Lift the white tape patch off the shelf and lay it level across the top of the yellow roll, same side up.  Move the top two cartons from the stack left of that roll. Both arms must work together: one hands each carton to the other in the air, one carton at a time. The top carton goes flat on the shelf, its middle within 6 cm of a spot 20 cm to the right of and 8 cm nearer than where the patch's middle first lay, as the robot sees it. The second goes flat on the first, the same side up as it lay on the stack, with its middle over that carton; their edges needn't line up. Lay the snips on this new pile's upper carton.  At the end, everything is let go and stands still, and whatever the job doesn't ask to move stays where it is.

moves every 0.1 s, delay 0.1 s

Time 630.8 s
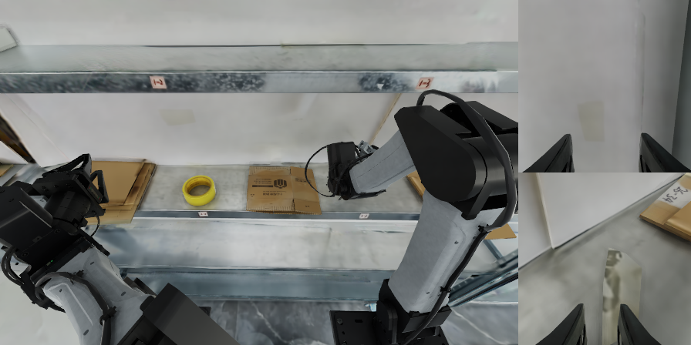C545 R583626371572543555562496421021 L413581335487501599496400501043

hold
R500500500500500500507
hold
hold
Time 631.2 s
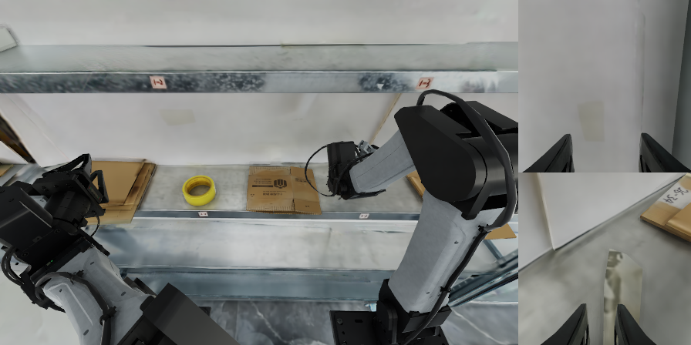C545 R583626371572543555562496421018 L413581335487501599496400501043

R500500500500500500507
hold
hold
R500500500500500500507
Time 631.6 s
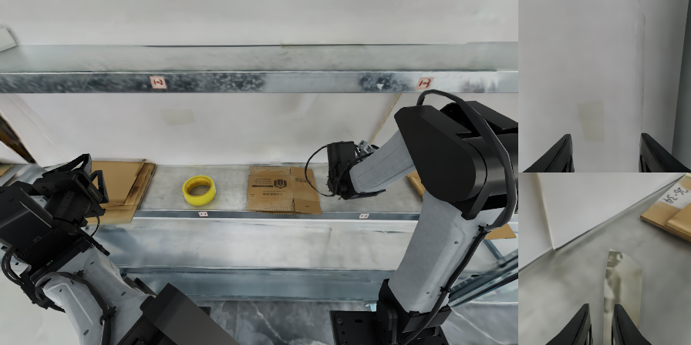C545 R583626371572543555562496421016 L413581335487501599496400501043

hold
hold
R500500500500500500507
hold
